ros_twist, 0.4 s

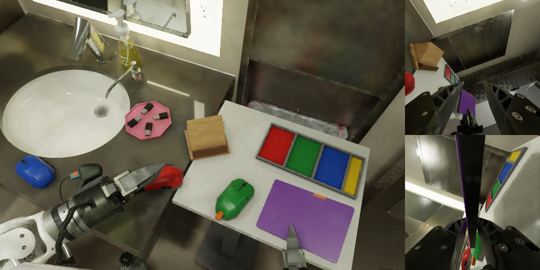R 296 -216 74, 98 17 11, 16 -33 -93, 11. L 347 71 171, 62 -78 12, -32 -12 94, 42. Camera 85 -56 705, 56 8 -83, 15 -99 0

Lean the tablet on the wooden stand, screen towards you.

right_twist: {linear: {x: 0.062, y: 0.020, z: 0.079}, angular: {x: -0.65, y: -0.25, z: -0.11}}
right_gripper: {position: 0.000}
left_twist: {linear: {x: 0.000, y: 0.000, z: 0.000}, angular: {x: 0.00, y: 0.00, z: 0.00}}
left_gripper: {position: 0.041}
